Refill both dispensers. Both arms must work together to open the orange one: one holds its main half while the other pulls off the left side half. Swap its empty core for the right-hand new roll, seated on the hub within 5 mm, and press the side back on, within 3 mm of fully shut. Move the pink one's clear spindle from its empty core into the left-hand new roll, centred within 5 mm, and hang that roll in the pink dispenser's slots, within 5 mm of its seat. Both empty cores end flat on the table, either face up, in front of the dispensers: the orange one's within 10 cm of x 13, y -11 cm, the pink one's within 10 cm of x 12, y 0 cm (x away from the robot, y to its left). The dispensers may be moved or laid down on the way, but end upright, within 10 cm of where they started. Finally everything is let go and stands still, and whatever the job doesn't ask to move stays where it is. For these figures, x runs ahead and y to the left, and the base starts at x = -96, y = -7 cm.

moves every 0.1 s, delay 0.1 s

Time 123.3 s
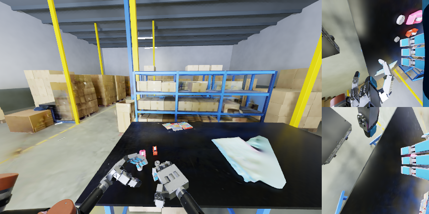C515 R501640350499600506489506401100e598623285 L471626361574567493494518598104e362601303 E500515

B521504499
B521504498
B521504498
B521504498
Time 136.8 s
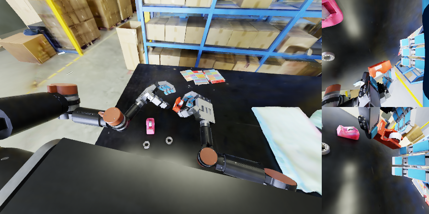C552 R532626346449582526440488421068e607621255 L509617354571567479512518598105e391596322 E511552

hold
hold
hold
hold
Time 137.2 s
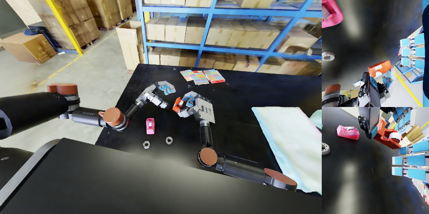C552 R532626346449582526440488421067e607621255 L509617354571567479512518598105e392597321 E511552

L508505496
L516511493501499498500
L517512492
L515512493
L511508495
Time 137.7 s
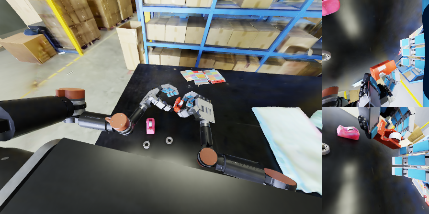C551 R530624348449582526441488420067e605620258 L513620354573566481511516598105e395599321 E511552

L508505496
L504502499500500500488
L501500501500500500488
L501500502500500500492
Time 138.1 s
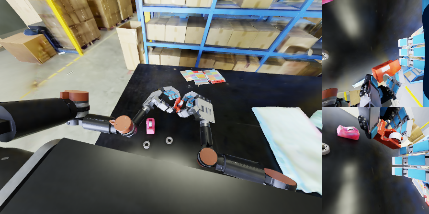C551 R530624348449582526441488420067e605620258 L516622353573566481511516598093e398601319 E512552

L501500502500500500492
L500499501500500500487
L500499500500500500488
hold
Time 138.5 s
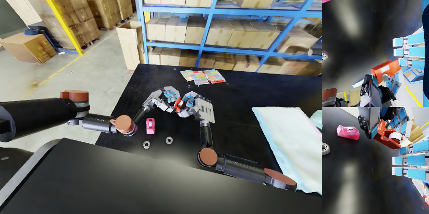C551 R530624348449582526441488420067e605620258 L516622353573566481511517598073e399601319 E512552

hold
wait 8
L499499501
L498499502
L497498502
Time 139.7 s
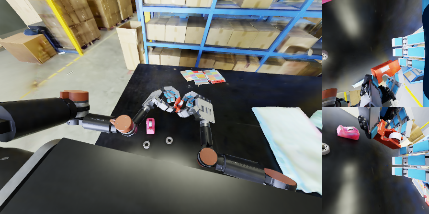C551 R530624348449582526441488420067e605620258 L516622353573566481511517598072e398600320 E512552

L496496502
L490493504
L485490505
L481494510501498506500
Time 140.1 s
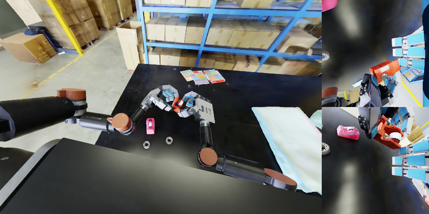C551 R530624348449582526441488420067e605620258 L512620355573566481511517598072e395598321 E512552

L478499514503498512500
L484509514504498517500
L490518514505497522500
L493520512505497522500
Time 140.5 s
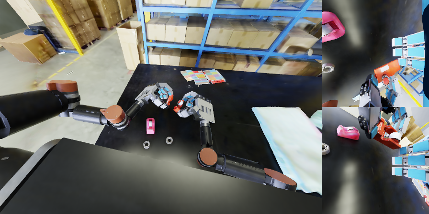C551 R530624348449582526441488420067e605620258 L504624361552584488502513599072e392590325 E511552

L493520512506497521500e511493502
L493521512505497522500e512498500
L493521512504497522500
L493521512505497521500
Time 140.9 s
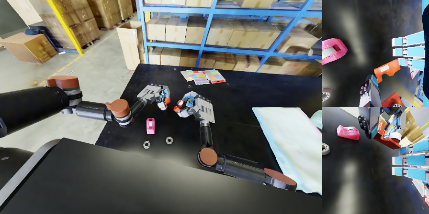C551 R530624348449582526441488420067e605620258 L500634366520598497494504600072e398587326 E512552

L493523512506497521500
L495528510504498518500e519513491
L496532508503498515500e516521487
L498532502501498508500
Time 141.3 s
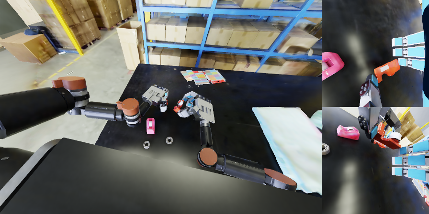C551 R530624348449582526441488420067e605620258 L497647372490599505491494599072e405589324 E512552

L501526499
L499519499
L499513499
L500506499500500500524e499508495
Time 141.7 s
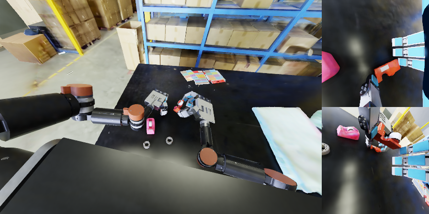C551 R530624348449582526441488420067e605620258 L497655372489599505490494599072e408594321 E512552

L500501499500500500524e498506497
L500500500500500500508
hold
hold
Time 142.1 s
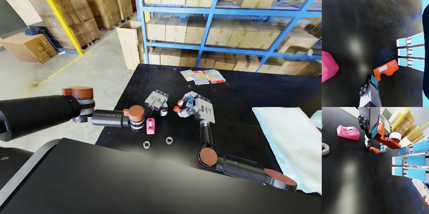C551 R530624348449582526441488420067e605620258 L498656371489599506490493599088e408596320 E512552

hold
L499499499500500500513
L499499497500500500513
L500499498500500500507
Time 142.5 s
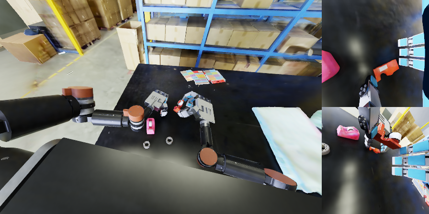C551 R530624348449582526441488420067e605620258 L497655371489599506490493599099e408596320 E512552

hold
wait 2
L500490500
L500479500
L503468499498499495496
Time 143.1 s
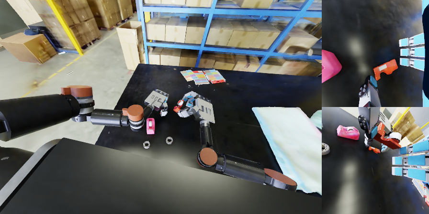C551 R530624348449582526441488420067e605620258 L497651371488599505491494599100e407594321 E512552

L506460497496497489500
L508464496494495484489e490502501
L510470494493494480493e491511497
L510473493492494479493
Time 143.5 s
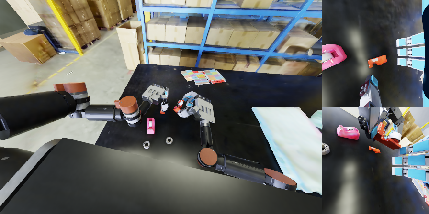C551 R530624348449582526441488420067e605620258 L501637369508600498485503599086e404592323 E512552

L511473493492495480491
L510474493492494480490
L510474493492494479492
L511474492492494479491
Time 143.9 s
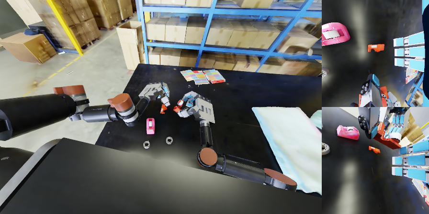C551 R530624348449582526441488420067e605620258 L506625366541590488480522596067e403596321 E512552

L511474493492494480492
L514476492492494480490
L516478490492494480492
L517493491495497488500
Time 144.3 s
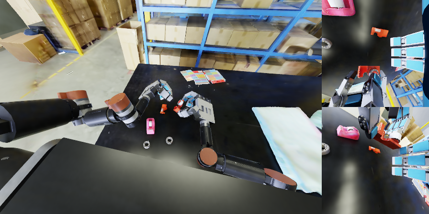C551 R530624348449582526441488420067e605620258 L511614362569571484481540590048e406601318 E512552

L517507493499500497500
L509505495e508498498
L502501498e502496502
hold
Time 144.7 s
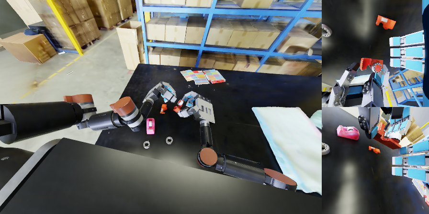C551 R530624348449582526441488420067e605620258 L516614360574565483482543588045e411603314 E512552

hold
hold
L507505497
L515511495500499499500
L516512494
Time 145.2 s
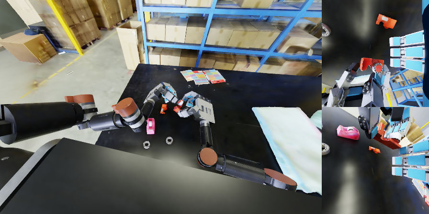C551 R530624348449582526441488420067e605620258 L520616359574565484482543588045e413603313 E512552

L514511494
L510507496
L507505497
L504503499499500500492
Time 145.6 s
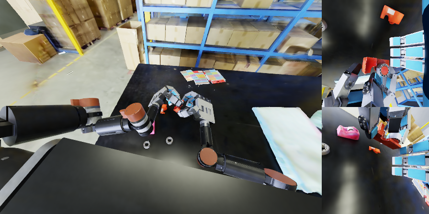C551 R530624348449582526441488420067e605620258 L524620358574565484482543588046e418605310 E512552

L501501501499500500492
L500500501500500500491
L500500501500500500492
L500500501500500500491
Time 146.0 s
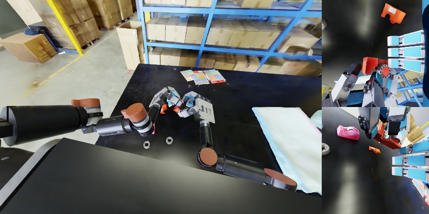C551 R530624348449582526441488420067e605620258 L525621358574565483482544588030e419605309 E512552

L499500501500500500493
hold
hold
hold
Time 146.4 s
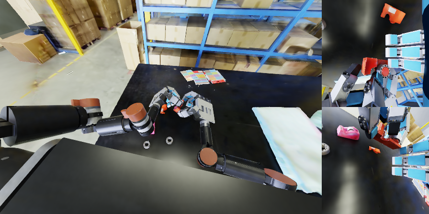C551 R530624348449582526441488420067e605620258 L525621358575564483482544588021e418605310 E512552

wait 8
L499498500
L497497501
L495496502
L493495502
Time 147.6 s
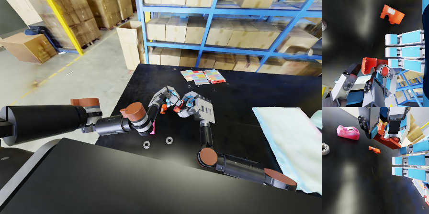C551 R530624348449582526441488420067e605620258 L523620358574565483482544588021e417604311 E512552

L488491504
L484487506
R508493506e509493510 L487496493506506505500
R515485512e515490514 L492506479511512511500
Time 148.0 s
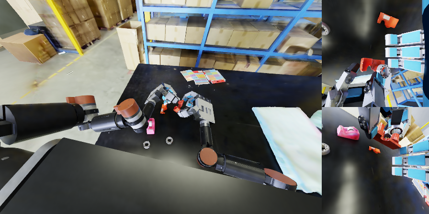C551 R531624349449582526441488420067e606619258 L518617359573566483483542589021e412603313 E512552

R521477518 L498514471513514514500
R525474521 L503517467514514514500
R525474520 L505519466513514514500
R524476519 L505519466513515515500
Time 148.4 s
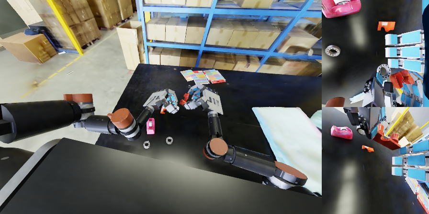C551 R541613357449582526441488420067e614614264 L518624344550585485498518598021e407602317 E512552

R519481515 L505518466514515514500
R514485512 L505518466514515514500
R507492506 L505519466513514515500
R502497501 L506518466513514514500
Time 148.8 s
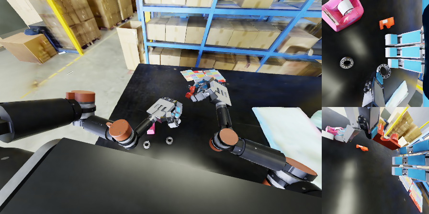C551 R547608362449582526441488420067e619611267 L520632331529596494517501599021e408600318 E512552

L506519465513515514500
L505520465513515514500
L504526473510512511500
L504533480507509508500
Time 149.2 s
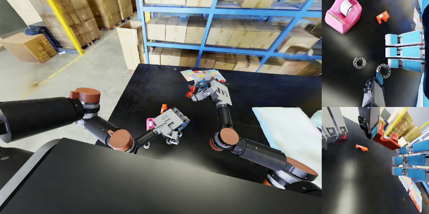C551 R547607362449582526441488420067e619611267 L523643315506599511541487590021e412599317 E512552

L502532489504504504500e499521485
L500528497e493526483
L499523498
L499515499
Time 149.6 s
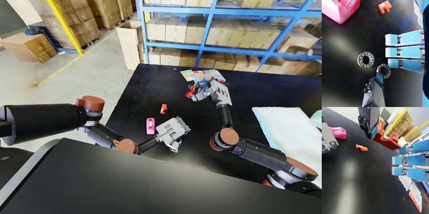C551 R547607362449582526441488420067e619611267 L523654313503599515545485588021e413605312 E512552

L500506499500500500519
L500501499500500500519e497504497
L500500500500500500507e497503498
hold
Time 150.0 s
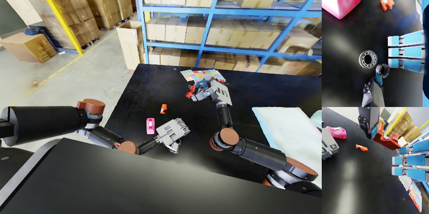C551 R547607362449582526441488420067e619611267 L523657312503599515545486588034e412607311 E512552

hold
hold
L499500498500500500511
L498500497500500500511
L499500499500500500505
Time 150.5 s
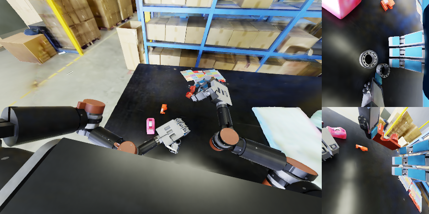C551 R547607362449582526441488420067e619611267 L523657312503599515545486588043e412608310 E512552

Le496504497
Le496504497
hold
L499485500
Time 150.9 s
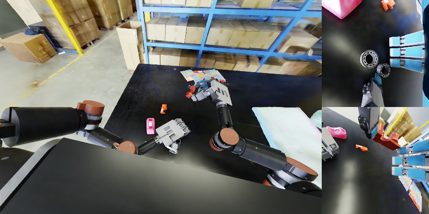C551 R547607362449582526441488420067e619611267 L523657312503599515545486588043e411608310 E512552

L498470500499500500500
L481474503500494500506
L464483505501489500506
L468492502500491499506e482513495
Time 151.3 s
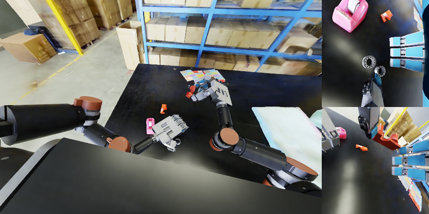C551 R547607362449582526441488420067e619611267 L516648313502599515539486591046e409606313 E512552

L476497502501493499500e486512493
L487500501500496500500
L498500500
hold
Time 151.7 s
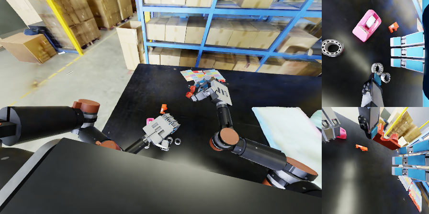C551 R547607362449582526441488420067e619611267 L508646313501599515531485594050e404609311 E512552

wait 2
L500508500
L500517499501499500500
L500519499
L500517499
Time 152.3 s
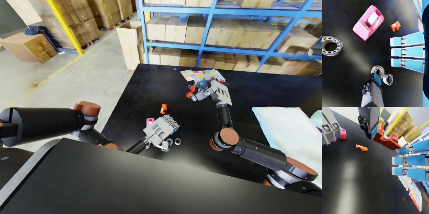C551 R547607362449582526441488420067e619611267 L508652313501599516530484594050e404611309 E512552

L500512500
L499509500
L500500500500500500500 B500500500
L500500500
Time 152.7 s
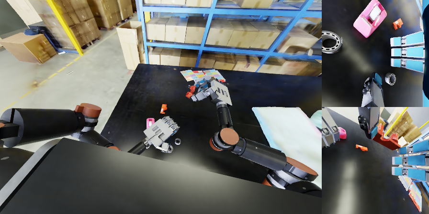C551 R547607362449582526441488420067e619611267 L508653312502599516530484594050e404612308 E512552

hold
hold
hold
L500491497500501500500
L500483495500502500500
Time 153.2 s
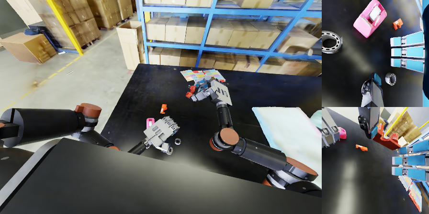C551 R547607362449582526441488420067e619611267 L508652312502599516530484594051e404612309 E512552

L499487481500510500500
L498493467500516500500
L497496473500513500500
L498497480500510500500
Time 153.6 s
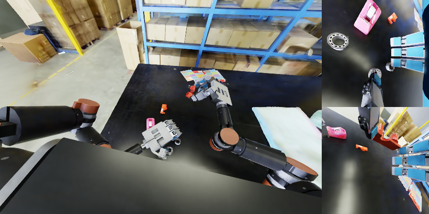C551 R547607362449582526441488420067e619611267 L508648302504599515545484588051e402608313 E512552

L499498490500505500500
Le503495503
Le503496503
hold
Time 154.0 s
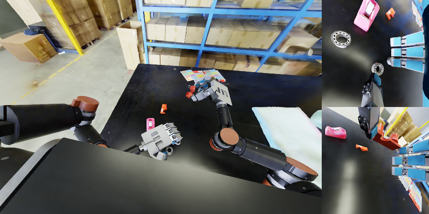C551 R547607362449582526441488420067e619611267 L507647298505599515551485585051e401606315 E512552

hold
hold
L500508499501501501500
L501517499
L501517499
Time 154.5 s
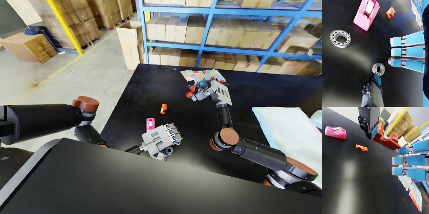C551 R547607362449582526441488420067e619611267 L508651298505599516552484584051e401607314 E512552

L500515499
L499512500
L499508500
L500504500500500500492
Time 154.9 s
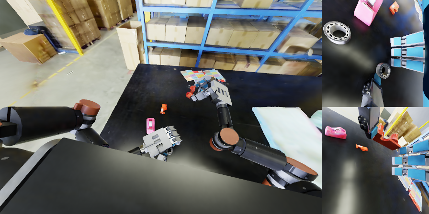C551 R547607362449582526441488420067e619611267 L508656298505599516552484584051e401609312 E512552

L501502501500500500492
L501501501500500500493
L501500500500500500494
L501500500500500500490
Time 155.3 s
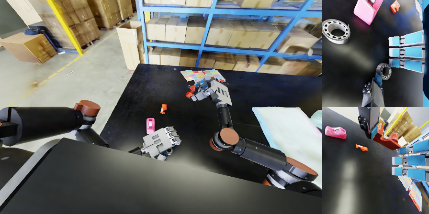C551 R547607362449582526441488420067e619611267 L508657299505599516552484584037e401610312 E512552

L500500500500500500492
hold
hold
hold
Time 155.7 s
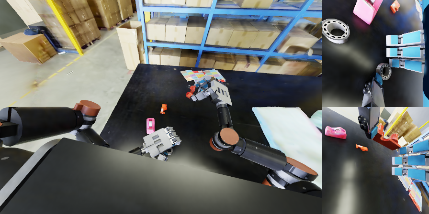C551 R547607362449582526441488420067e619611267 L508657299505599515552484584028e401609312 E512552

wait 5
L500489500
L500479500
L501469511497497497500
L501462521494493495500
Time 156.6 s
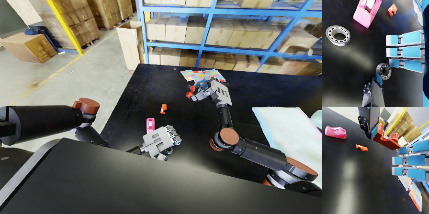C551 R547607362449582526441488420067e619611267 L508649300506599513550485586028e400607314 E512552

L501467534490489491500
L502473545486486488500
R493507494 L501476549485484488500e494486510
R485514488 L501475548485484487500e498485510
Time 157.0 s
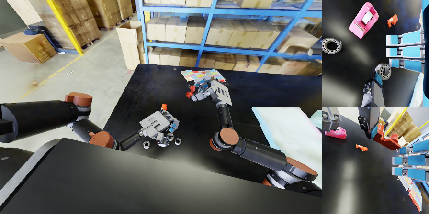C551 R547608362449582526441488420067e618611267 L508637315519598498533496594027e397603318 E512552

R478521483 L501474548486485488500
R475525480 L501475548486484488500
R475525480 L501475548486484488500
R476524480 L501475547485485488500e504486508
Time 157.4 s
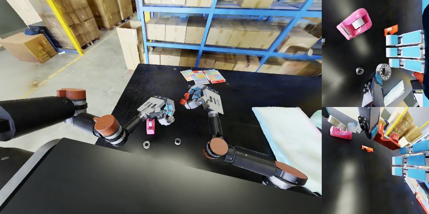C551 R538617355449582526441489420067e612615263 L509626336540590483509514599027e396599321 E512552

R481519484 L501475548485485488500e506484508
R485514488e490500499 L501474548486484488500
R492507494e496497503 L509482538488486489500
R498501499 L517490528490489491500
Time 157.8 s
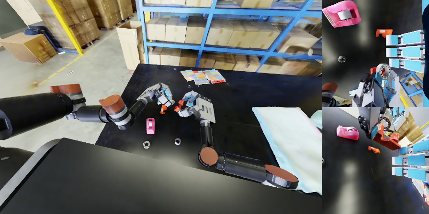C551 R530624348449582526441488420067e607617261 L510616358563574476490538592027e400595322 E512552

L517499511494495495500
L516506498
L509505497
L502501498
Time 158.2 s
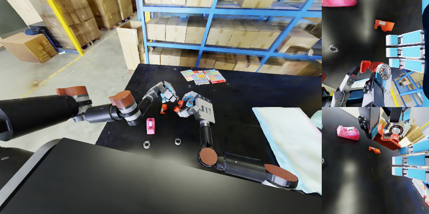C551 R530624348449582526441488420067e607617261 L517616361567570475488543589028e407596320 E512552

hold
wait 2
L504501500502500502500
L507502500503500504500
L506502498
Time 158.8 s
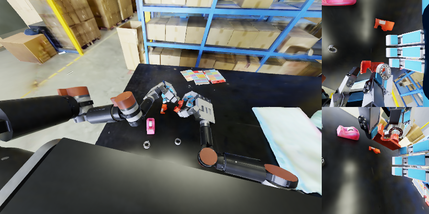C551 R530624348449582526441488420067e607617261 L518617360565573477486541590028e409596320 E512552

L505501498
L504502499
L503501499
L502502498
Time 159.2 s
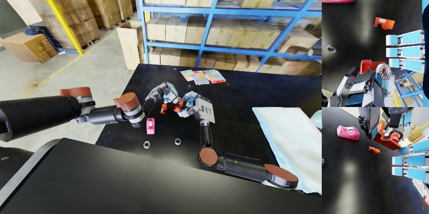C551 R530624348449582526441488420067e607617261 L520618360565573477486541590028e411597319 E512552

L501502498500500498500
L501502499500498496500
L501503499499497495500
L501503498499497494500
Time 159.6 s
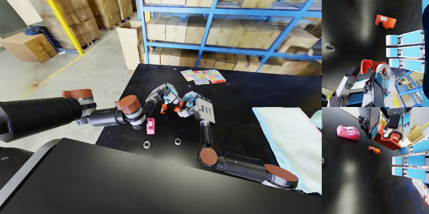C551 R530624348449582526441488420067e607617261 L520619359569569478486542590028e412599317 E512552

L501502498500497495500
L502502498499497496500
L501502499499497496500
hold
